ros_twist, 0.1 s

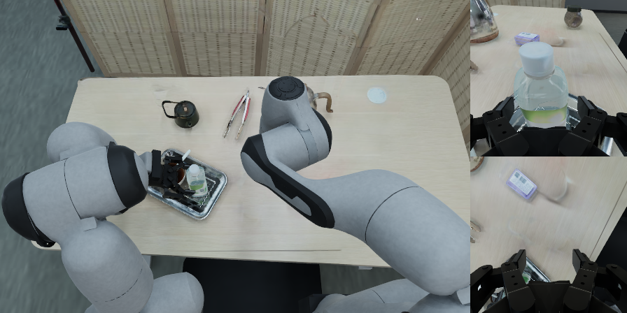R 386 -39 273, 0 -1 -100, -93 -37 0, 60. L 407 205 82, 7 -87 -48, -100 -10 2, 80. Camera -32 53 1140, 45 1 -89, 2 -100 0

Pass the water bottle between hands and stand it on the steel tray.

right_twist: {linear: {x: 0.000, y: 0.000, z: 0.000}, angular: {x: 0.00, y: 0.00, z: 0.00}}
right_gripper: {position: 0.060}
left_twist: {linear: {x: -0.014, y: 0.155, z: 0.140}, angular: {x: 0.00, y: 0.00, z: 0.00}}
left_gripper: {position: 0.080}
